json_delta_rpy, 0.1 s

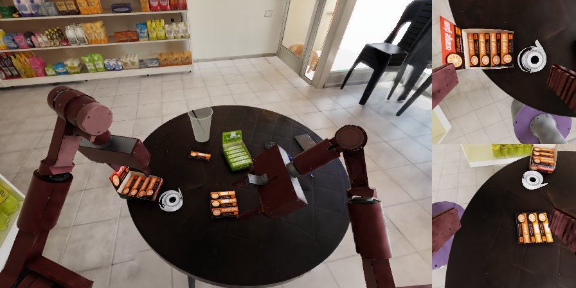R 561 -63 172, -3 70 -71, 100 5 0, 92. L 661 257 179, 27 -5 -96, -21 -98 0, 92. Base. Camera 255 0 658, 74 0 -68, 0 -100 -1

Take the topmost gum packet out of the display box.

{"base": {"forward": 5.1, "left": 0.0, "turn_left": 0.0}}
